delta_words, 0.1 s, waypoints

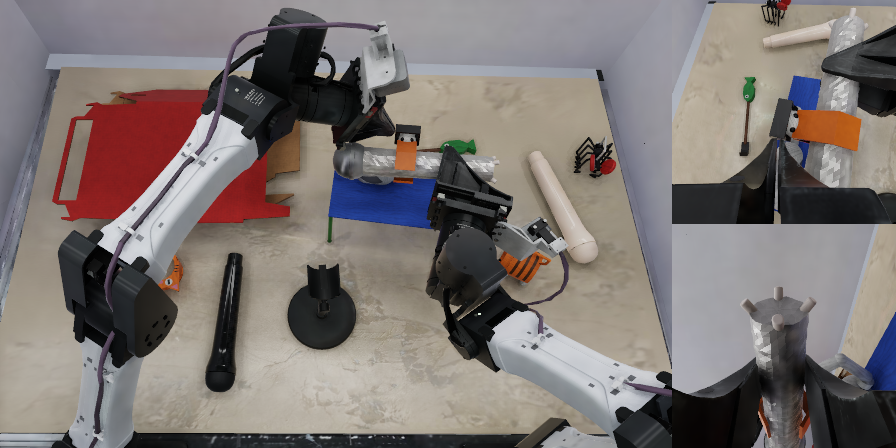R 184 629 381, 31 1 95, 7 100 -3, 36. L 94 612 430, 92 37 14, 12 7 -99, 0. Camera 862, 3 91 41, 100 -3 0

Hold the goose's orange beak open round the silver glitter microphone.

R left 6 up 2 away 2 tipaway 0 close 16 L right 9 up 1 cw 1
